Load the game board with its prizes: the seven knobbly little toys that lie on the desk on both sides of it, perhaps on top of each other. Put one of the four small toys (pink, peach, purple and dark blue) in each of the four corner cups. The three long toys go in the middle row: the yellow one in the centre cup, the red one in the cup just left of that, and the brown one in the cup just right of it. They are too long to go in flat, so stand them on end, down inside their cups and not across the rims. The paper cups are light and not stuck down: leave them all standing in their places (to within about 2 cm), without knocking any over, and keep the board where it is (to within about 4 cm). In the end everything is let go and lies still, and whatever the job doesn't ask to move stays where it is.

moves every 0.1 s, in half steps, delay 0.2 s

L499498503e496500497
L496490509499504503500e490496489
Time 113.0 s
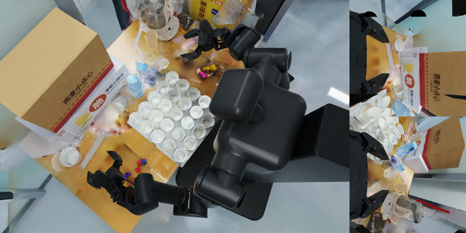C574 R508759417419557512515501599108e621747361 L416761276438557555566498576108e528758235

L491480521498508505500e480494479
L487472532497512506500e468488469
L489468540495516507500e459484461
L491466543493518508500e454478452
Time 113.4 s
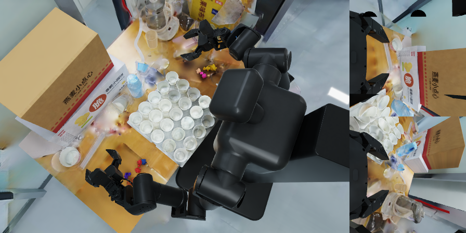C574 R508759417419557512515501599108e621747361 L415759279439556557568500573108e526757232

L494470544492520506500e449470446
L498474544489522506500e445462443
L505482540484520504500e441454440
L513492534482520500500e442444438
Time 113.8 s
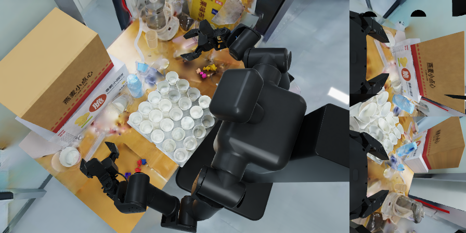C574 R508759417419557512515501599108e621747361 L414752288445556562578507562108e516751222

L519502524479520500500e446436436
L520512508476516497500e448430437
L526522493474514493500e453422441
L526526477474512493500e461418444
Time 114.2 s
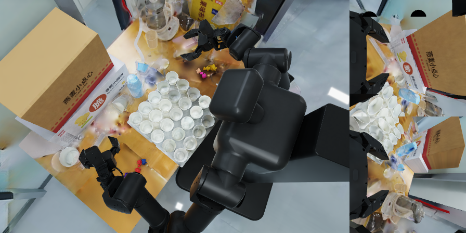C574 R508759417419557512515501599108e621747361 L417751295454564562586514549108e505739209

L527532461471508493500e469416446
L527534448470504491500e473414453
L525532437470500491500e480414458
L522528427472498490500e488418464
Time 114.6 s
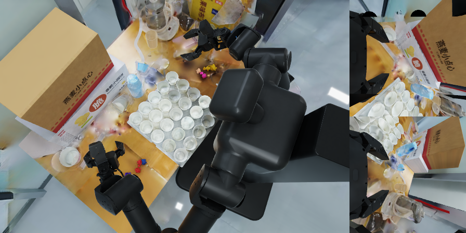C574 R508759417419557512515501599108e621747361 L424757290463577551590517539108e497722197

L522524425474496489500e492424468
L520518426477494492500e496430475
L517512434480494492500e500442479
L516510444483494493500e501452486
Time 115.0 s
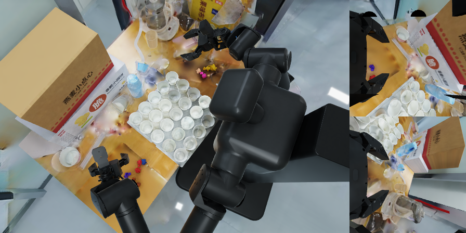C574 R508759417419557512515501599108e621747361 L429763275469588535591517537108e494706190

L510506459486496496500e502466490
L505502475493498499500e503480494
L502500490e503492496
hold
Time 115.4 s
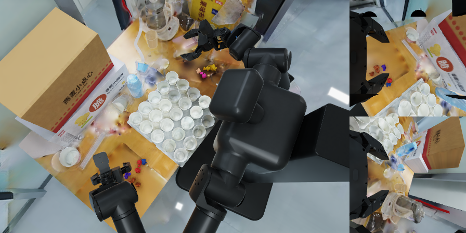C574 R508759417419557512515501599108e621747361 L432764265471593524591518539108e495697187

hold
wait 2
L503502501e498500501
L505508502501498497500e498502501
L508518502501494493500e496502505
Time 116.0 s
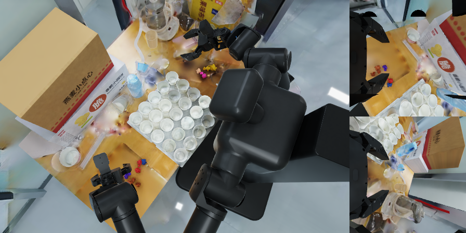C574 R508759417419557512515501599108e621747361 L432765264471593524590518539108e495696186

L511526503502490492500e494500506
L515530503502486490500e494500506
L518534500501484488500e492500506
L519536497500482487500e492500506
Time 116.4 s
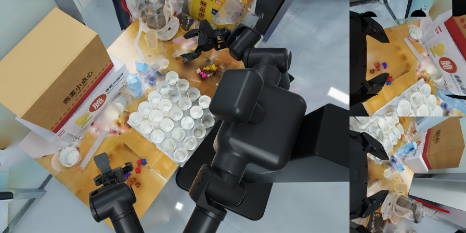C574 R508759417419557512515501599108e621747361 L435768265475594523589513544108e494696187

L522536495499480485500e490500507
L520534491497478486500e490500507
L520530487494474485500e490498507
L522528482493474483500e490498507
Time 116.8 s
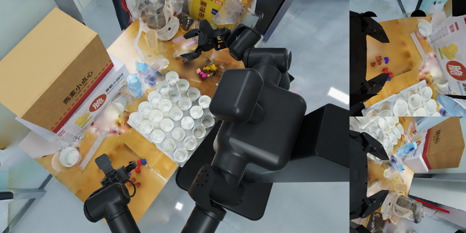C574 R508759417419557512515501599108e621747361 L440776265481596520583505555108e492696188

L516524475492474484500e492498506
L516520471490474485500e492496506
L516516471488476486500e494496506
L514512470489478488500e493496504
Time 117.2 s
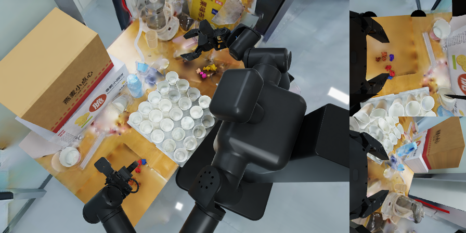C574 R508759417419557512515501599108e621747361 L445781261490599512571499570108e491696190

L509508470490482489500e495496503
L508506473490484489500e495496503
L505502479492488493500e495496503
L502502487494494497500e496498502
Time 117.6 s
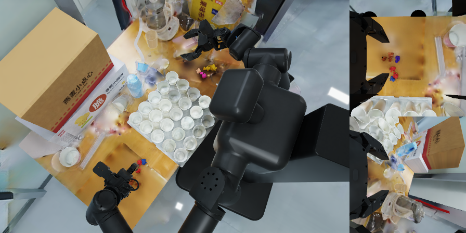C574 R508759417419557512515501599108e621747361 L448783255498600503560499580108e490695190

L500500496e498500501
hold
hold
hold
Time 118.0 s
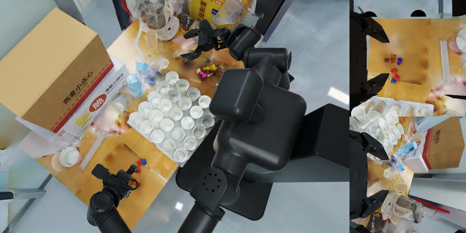C574 R508759417419557512515501599108e621747361 L449783252500600499556500583108e489695191

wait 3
L503510501500500500460
L505520502500500500460
L507526501502500499462
L505524502502500499477
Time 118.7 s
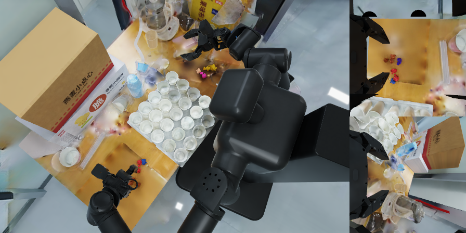C574 R508759417419557512515501599108e621747361 L449784252500600500556500583096e489695191

L504524500500500500492
L503524501
L504532500
L503540501
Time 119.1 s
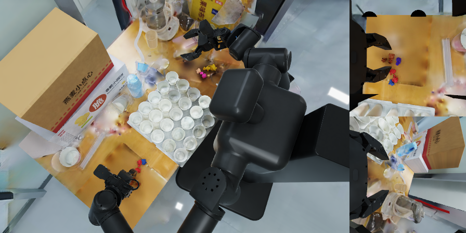C574 R508759417419557512515501599108e621747361 L449789253500600500556500583065e489696191

L504538500
L504530500
L502520499
L502514499
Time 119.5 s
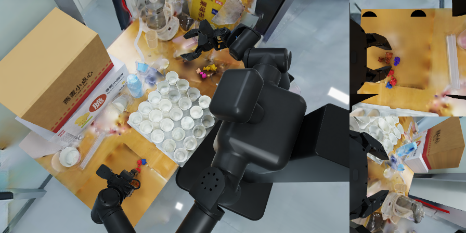C574 R508759417419557512515501599108e621747361 L449795253500600500556500583065e489698192

L502506499500500500460
L502504499500500500460
L502502499500500500460
L501502497500500500460
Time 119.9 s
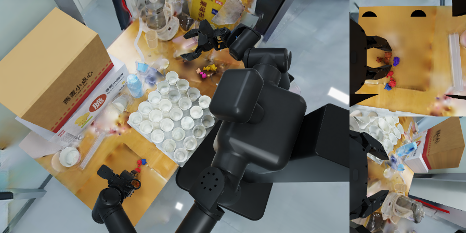C574 R508759417419557512515501599108e621747361 L449798253500600500556500583049e488699192

L502502499500500500460
L502502499500500500460
L502488499
L502474499
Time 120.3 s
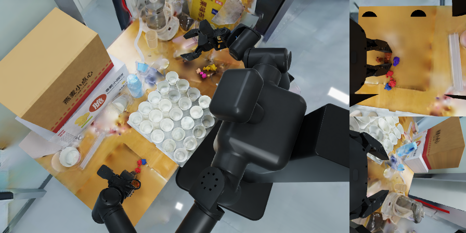C574 R508759417419557512515501599108e621747361 L449798253500600500556500583042e489698192

L497436499
L494408501
L488438502
L492480502
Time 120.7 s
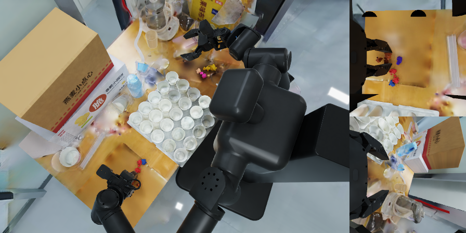C574 R508759417419557512515501599108e621747361 L451789253501600500556499583042e489696191

hold
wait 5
L501488502504506500490
L502476504510514502490
L504464516517520502490
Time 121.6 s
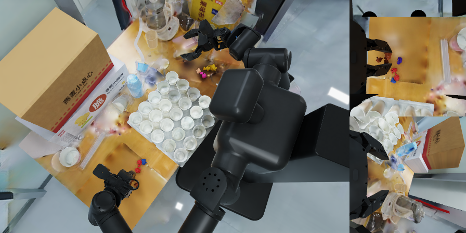C574 R508759417419557512515501599108e621747361 L450784253500600501557499582042e490694190

L513456529522526502490
L525458543522528504490
L532462551522528504490
L523476535514518501490
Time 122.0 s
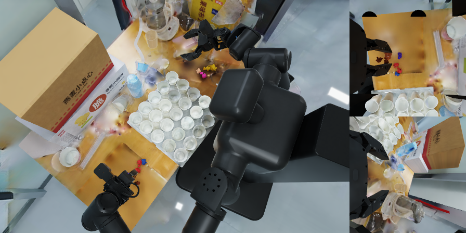C574 R508759417419557512515501599108e621747361 L452777257501599514569489571042e492691188

L523480535513514502490
L531480549515518503490
L533482550515520503490
L533484550514518501490
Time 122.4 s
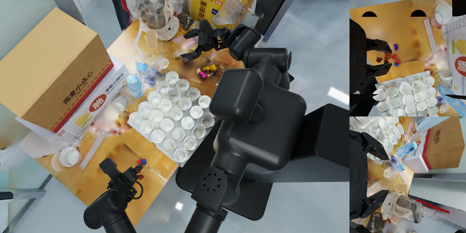C574 R508759417419557512515501599108e621747361 L458772266502597526579483559042e494689186

L538484555514518501490
L541486560517520502490
L527492538510512502490
L528494535509512500490
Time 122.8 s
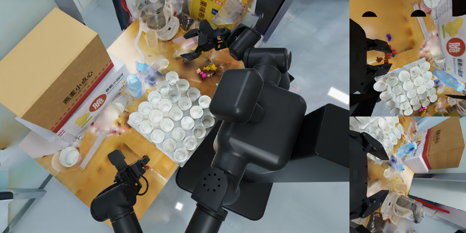C574 R508759417419557512515501599108e621747361 L465768277505593536586478546042e495688185

L536492551512516501490
L546492562514518501490
L530496539509512500490
L530498536509512500490
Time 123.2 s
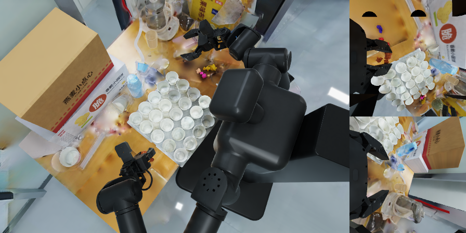C574 R508759417419557512515501599108e621747361 L472766287507590543591476535042e494689186

L536496551513516502490
L548494561515518499490
L531496538509512500490
L529498537509512500490
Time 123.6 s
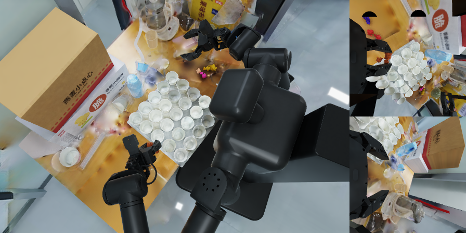C574 R508759417419557512515501599108e621747361 L478765296511586549594474523042e491692188

L537496553512516501490
L548496561515518499490
L531498538509512500490
L530500536509512500490
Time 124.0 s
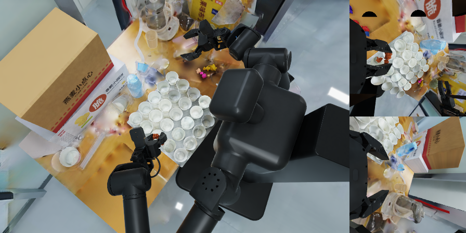C574 R508759417419557512515501599108e621747361 L485764306516582555596474512042e488695192

L537498553514516501490
L550498560516520501490
L533500537509512500490
L531500538511512499490
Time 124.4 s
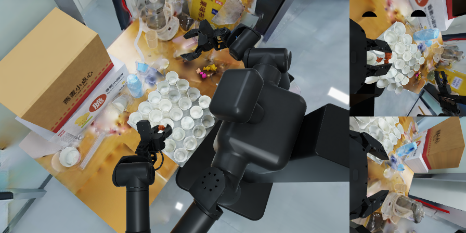C574 R508759417419557512515501599108e621747361 L491763316521577560597475499042e485700196

L536498551514518501490
L545500555515520499490
L542500555515520499490
L543504556518522500490
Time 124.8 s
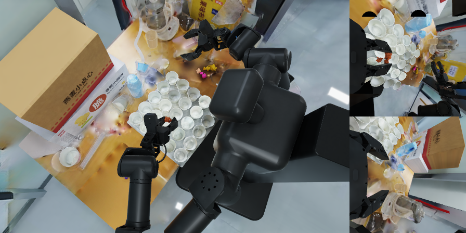C574 R508759417419557512515501599108e621747361 L498763325527572564596476486042e482705202

L536502547516518501490
L537506544515520499490
L540504554521526500490
L528506532513516500490
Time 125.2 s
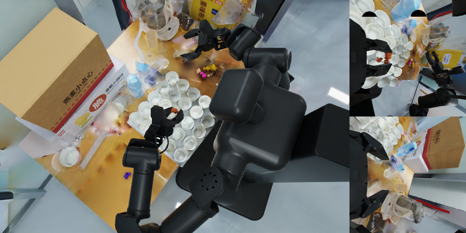C574 R508759417419557512515501599108e621747361 L506763336536564568593480469042e479712209

L524508528512516501490
L528508540519526501490
L532510540522530499490
L526514532522528499490
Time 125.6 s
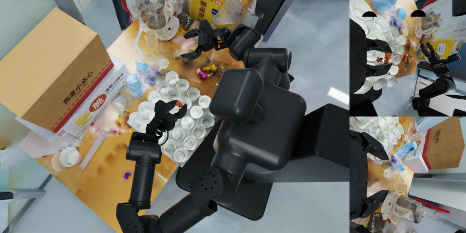C574 R508759417419557512515501599108e621747361 L512763344546556569587487452042e478717216

L519514524521526500490
L515516519521524500490
L508530516512514501490
L507544514
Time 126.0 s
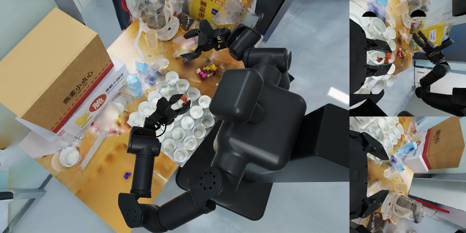C574 R508759417419557512515501599108e621747361 L517764351560544566575497433042e478723224

L507542505
L505540502
L502534499
L504530498
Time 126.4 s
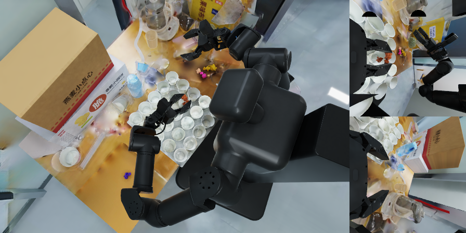C574 R508759417419557512515501599108e621747361 L518771353563543565572500431042e479727228

L502524499
L503522501
L503512501500502500514
L504504500500502500509
